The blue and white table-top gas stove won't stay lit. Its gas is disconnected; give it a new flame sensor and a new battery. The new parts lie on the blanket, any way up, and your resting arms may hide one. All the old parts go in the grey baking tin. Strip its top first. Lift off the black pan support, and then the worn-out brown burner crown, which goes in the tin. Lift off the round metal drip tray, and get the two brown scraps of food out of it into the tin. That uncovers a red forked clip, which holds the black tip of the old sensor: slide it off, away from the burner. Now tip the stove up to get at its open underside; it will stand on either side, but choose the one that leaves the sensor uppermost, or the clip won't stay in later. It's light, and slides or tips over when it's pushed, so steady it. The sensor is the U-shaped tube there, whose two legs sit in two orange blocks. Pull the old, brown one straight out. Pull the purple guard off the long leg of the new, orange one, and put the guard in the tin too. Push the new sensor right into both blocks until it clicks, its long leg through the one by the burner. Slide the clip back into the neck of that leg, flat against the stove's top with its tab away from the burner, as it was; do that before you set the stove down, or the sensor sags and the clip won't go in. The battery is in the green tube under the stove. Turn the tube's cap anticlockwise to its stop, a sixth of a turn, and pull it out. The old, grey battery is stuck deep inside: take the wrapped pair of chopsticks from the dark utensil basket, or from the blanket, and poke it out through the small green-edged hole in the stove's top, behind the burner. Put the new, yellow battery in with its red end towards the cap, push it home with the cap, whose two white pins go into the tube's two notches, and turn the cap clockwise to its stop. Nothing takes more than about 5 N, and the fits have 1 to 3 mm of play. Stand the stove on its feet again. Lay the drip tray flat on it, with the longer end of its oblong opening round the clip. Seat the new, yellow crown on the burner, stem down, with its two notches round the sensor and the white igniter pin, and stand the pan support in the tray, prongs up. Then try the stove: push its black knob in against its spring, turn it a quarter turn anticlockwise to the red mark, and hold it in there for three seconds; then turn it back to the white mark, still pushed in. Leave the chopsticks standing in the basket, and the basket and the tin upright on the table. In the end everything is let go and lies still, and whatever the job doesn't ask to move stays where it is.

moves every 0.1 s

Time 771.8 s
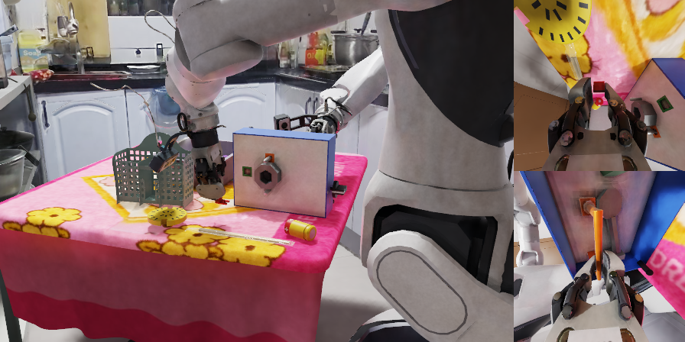C516 R532568515460529413510596528010e614497577 L482585488513599503535492593020e490500413

L510486496515510507490
L511486496515511507490
L510486496515511507490
L510486496515510508490
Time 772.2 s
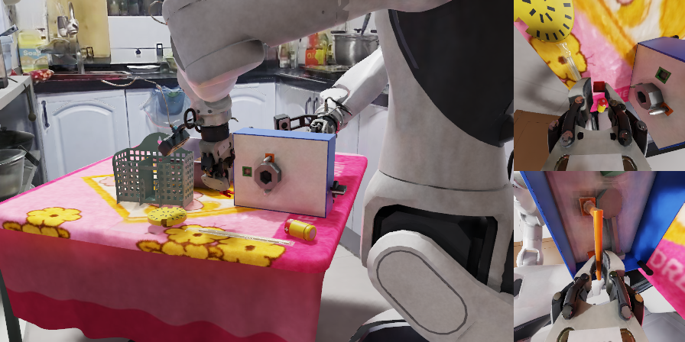C516 R532568515460529413510596528010e614497577 L485579487504597524551477583020e490500396

L510486495515510508490
L511486495515510507490e507493464
L510486495515510507490e508492466
L510487494514510508490
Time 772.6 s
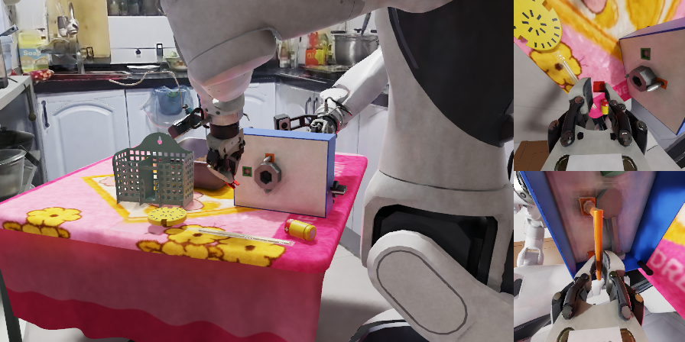C516 R532568515460529413510596528010e614497577 L488573486498589545566467568020e493498381

L510487494514510507490
L510486495514510507490
L509487494514509508490
L510487495514510507490
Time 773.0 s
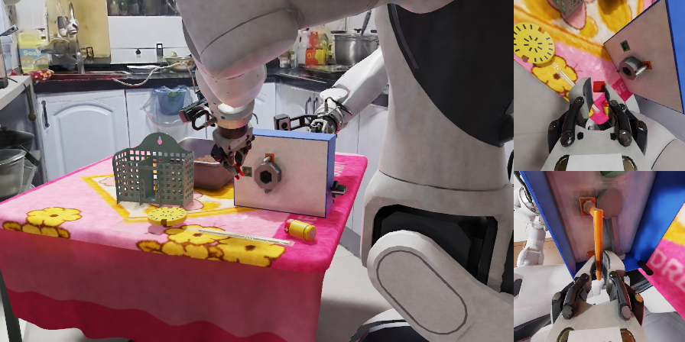C516 R532568515460529413510596528010e614497577 L491567485497577564579463549020e498494370

L510489496514510507490
L509490497514510507490
L511493498513510507490
L509493500512510507490
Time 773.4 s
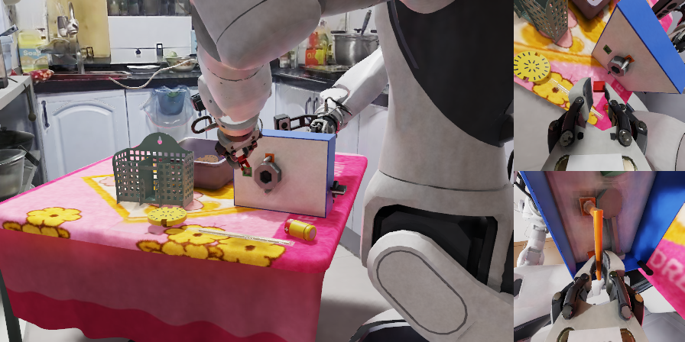C516 R532568515460529413510596528010e614497577 L495561486500561579589464527020e501492363

L510495502512511507490
L508496504512511508490
L508499505511512507490
L508499508512512507490
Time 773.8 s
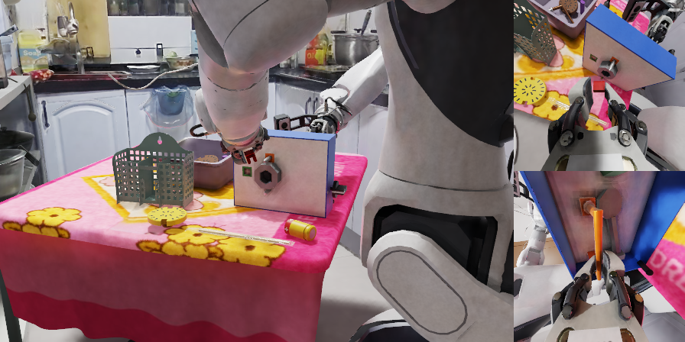C516 R532568515460529413510596528010e614497577 L499558488510546588596473503020e502493362

L508500510512512508490
L509501511511512508490
L508500512511512507490
L508500512511512507490e499518511
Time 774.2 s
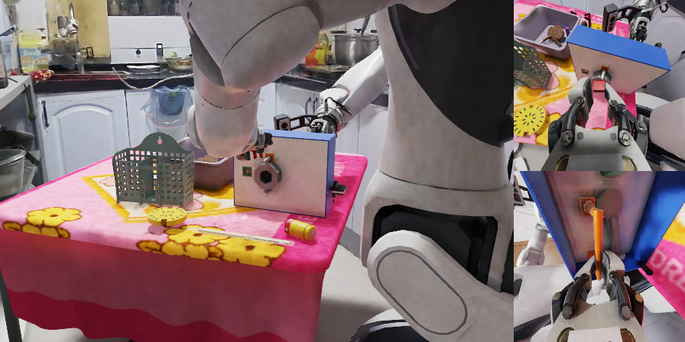C516 R532568515460529413510596528010e614497577 L504558493523532592597487481020e501498367

L508501511511512508490e500519512
L507499512512512507490
L506500514508507504490
L504501514503502502490
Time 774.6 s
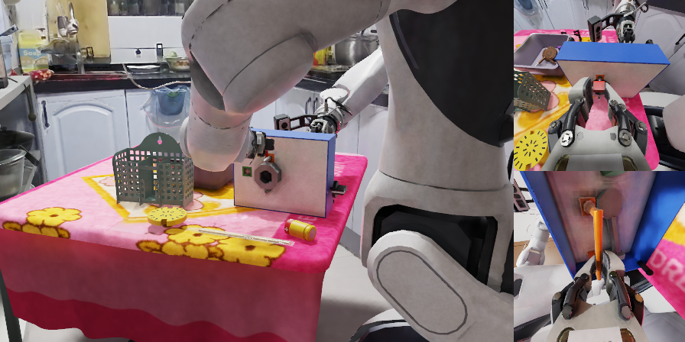C516 R532568515460529413510596528010e614497577 L507558498533522592594498467020e500504372

L505499512
L503499510501501501490
L502499508
L502499507501501500490
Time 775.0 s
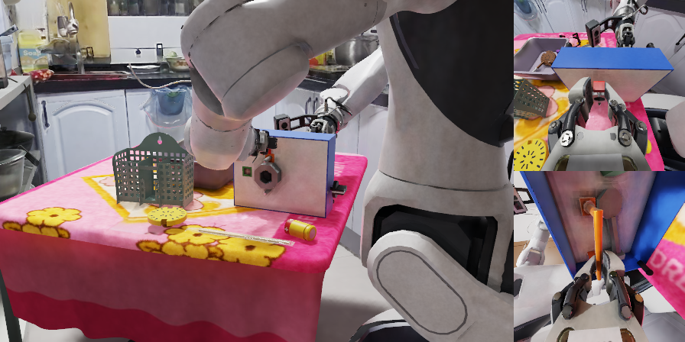C516 R532568515460529413510596528010e614497577 L509557502534521592594500465020e500506375

L502499507501501501490
L503499507
L502499507501501500490
L501500504
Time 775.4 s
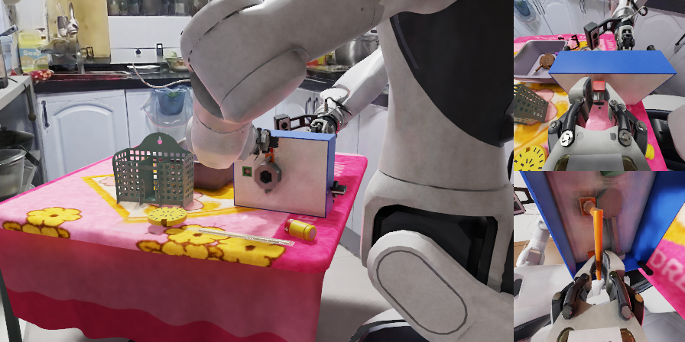C516 R532568515460529413510596528010e614497577 L510557504535521591593500464020e499507377

hold
hold
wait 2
L501500502502500500490
L502500503504501499490
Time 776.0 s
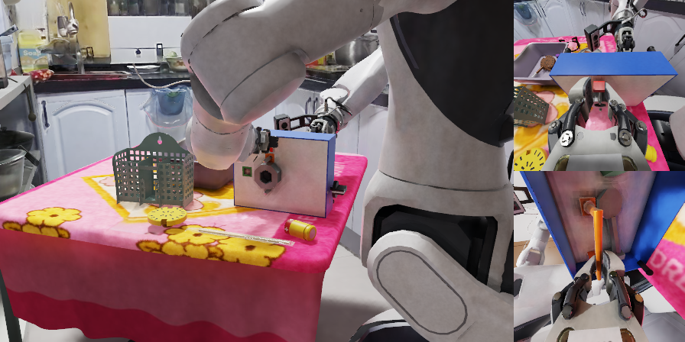C516 R532568515460529413510596528010e614497577 L510557505536518592593501463020e499508377

L503502504504501498490
L503503504504501498490
L502505502502500499490
L501508500499500500490
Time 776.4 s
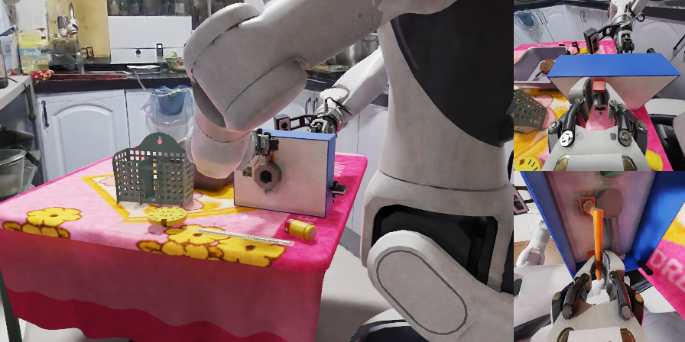C516 R532568515460529413510596528010e614497577 L510558506537514592593502463019e499510379

L502508500
L502508501498500500490
L502508501
L501508500498500500490
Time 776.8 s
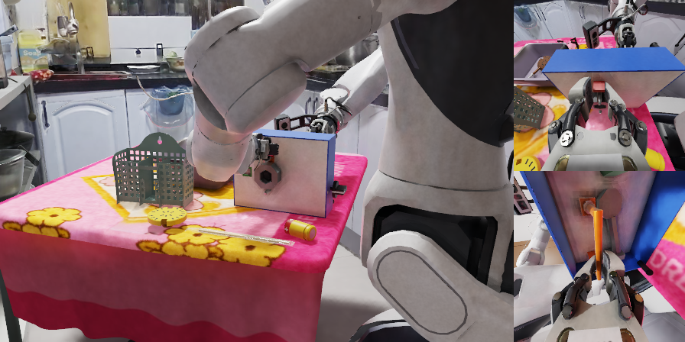C516 R532568515460529413510596528010e614497577 L510561506537516592593501463019e500511380

L502506500
L502506500498500501490
L501507500
L502506500
